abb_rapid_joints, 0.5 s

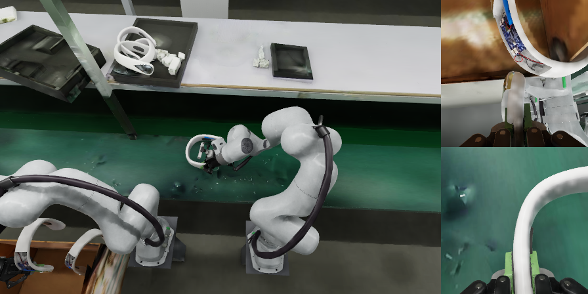R joints -30 36 53 -132 -148 193 80, 336 64 85, 5 61 -79, 100 -10 -1, 18. L joints 73 39 42 -97 -7 77 31, -185 673 159, 9 -78 -62, 100 6 7, 11. Camera -171 -46 1211, 49 2 -87, 5 -100 1
T_ROB_R: MoveAbsJ [-30.2,35.5,53.2,-132.4,-147.8,193.1,80.0], vmax, fine, tool0;
T_ROB_R: g_MoveTo 18.3;
T_ROB_L: MoveAbsJ [73.1,39.2,42.5,-96.9,-6.6,76.9,31.4], vmax, fine, tool0;
T_ROB_L: g_MoveTo 11.5;

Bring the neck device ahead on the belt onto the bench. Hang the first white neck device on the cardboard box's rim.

T_ROB_R: MoveAbsJ [-30.0,36.3,53.8,-132.3,-148.6,192.8,79.8], vmax, fine, tool0;
T_ROB_R: g_MoveTo 0.0;
T_ROB_L: MoveAbsJ [77.0,44.9,40.5,-88.0,-7.3,74.2,35.2], vmax, fine, tool0;
T_ROB_L: g_MoveTo 0.2;
